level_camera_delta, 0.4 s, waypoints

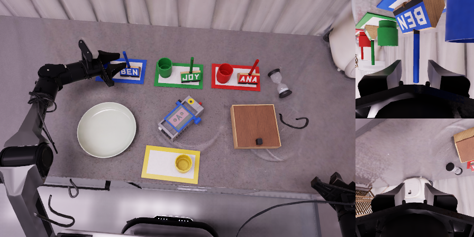R 407 570 50, 42 64 65, -84 0 54, 35. L -195 661 460, 79 34 52, -55 1 83, 39. Camera 762, 1 94 35, 100 -1 0

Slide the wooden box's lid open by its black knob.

R500500500500500500501 L407479410475455508501
